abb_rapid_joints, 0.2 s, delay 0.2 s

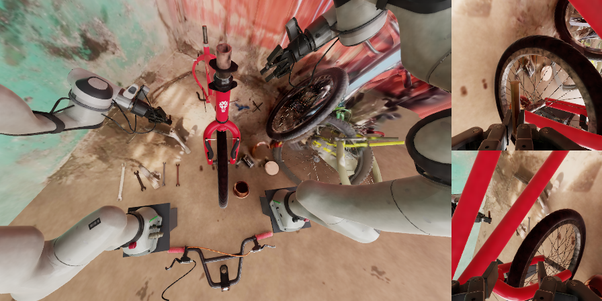R joints -41 11 38 -100 38 94 -16, 562 -266 689, -14 71 -69, 4 -69 -72, 50. L joints 38 16 -41 -125 -41 118 26, 492 218 483, -19 -71 -68, 2 -69 72, 10. Camera 102 -11 1106, 30 -9 -95, -12 -99 6
T_ROB_R: MoveAbsJ [-41.5,10.8,38.4,-100.4,38.4,93.7,-16.4], vmax, fine, tool0;
T_ROB_R: g_MoveTo 49.9;
T_ROB_L: MoveAbsJ [38.2,16.0,-41.4,-125.1,-40.6,117.7,26.3], vmax, fine, tool0;
T_ROB_L: g_MoveTo 9.7;

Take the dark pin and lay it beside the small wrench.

T_ROB_R: MoveAbsJ [-41.3,11.1,38.5,-99.6,37.1,94.6,-16.5], vmax, fine, tool0;
T_ROB_R: g_MoveTo 50.0;
T_ROB_L: MoveAbsJ [26.3,14.1,-40.7,-145.8,-32.0,147.1,17.0], vmax, fine, tool0;
T_ROB_L: g_MoveTo 0.3;
